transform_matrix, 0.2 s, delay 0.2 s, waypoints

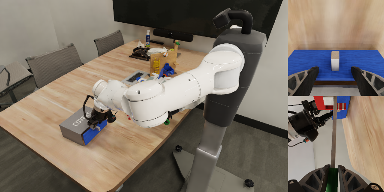R 270 176 110, 46 88 -9, -19 -1 -98, 14. L 507 331 81, 37 2 -93, -5 100 0, 50. Camera -65 823 744, 42 -71 -56, -86 -51 0
right matrix: 0.867 -0.186 0.463 0.270 -0.472 -0.006 0.882 0.176 -0.162 -0.982 -0.093 0.110; gripper: 0.014
left matrix: -0.926 -0.051 0.374 0.507 -0.046 0.999 0.021 0.331 -0.374 0.002 -0.927 0.081; gripper: 0.050

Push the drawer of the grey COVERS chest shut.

right matrix: 0.867 -0.189 0.462 0.270 -0.471 -0.005 0.882 0.176 -0.164 -0.982 -0.094 0.111; gripper: 0.000
left matrix: -0.924 -0.049 0.380 0.518 -0.046 0.999 0.018 0.331 -0.380 0.000 -0.925 0.083; gripper: 0.049
